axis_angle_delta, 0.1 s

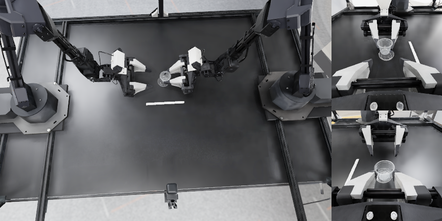R 99 -14 24, 1 96 -26, 100 -1 0, 33. L 95 60 32, 1 -95 -30, -100 -1 1, 63. Camera -309 15 773, 34 -2 -94, -6 -100 0

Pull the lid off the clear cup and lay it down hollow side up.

right position: -0.2 0.5 0.4; rotation: 0.88 -0.30 0.38 1.0; gripper: 3.0
left position: 0.0 0.0 0.0; rotation: 0.92 -0.36 -0.18 0.2; gripper: 6.4
